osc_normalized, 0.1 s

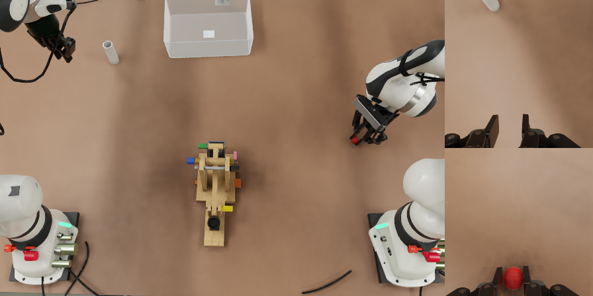R 321 -460 20, -22 36 -91, 86 51 -1, 26. L 428 443 332, 0 0 -100, -41 -91 0, 30. Camera -239 -15 1154, 42 1 -91, 0 -100 -1

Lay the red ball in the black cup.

[-0.002, 0.004, 0.005, -0.005, 0.003, -0.003, 0.99, 0.000, 0.000, 0.000, 0.000, 0.000, 0.000, 0.35]
